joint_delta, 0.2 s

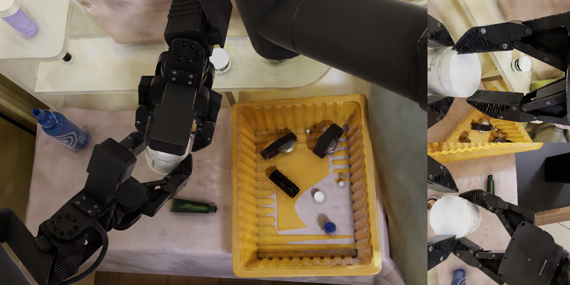R joints -81 -28 99 -81 1 -33 62, 376 29 140, -25 33 -91, 15 94 29, 61. L joints 10 24 -33 -140 13 66 14, 369 39 102, 70 -33 -64, -53 -83 -16, 62. Camera 144 -202 866, 29 21 -93, 6 -98 -20

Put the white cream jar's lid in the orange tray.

R493495497495492495507485 L500500501500499501502485
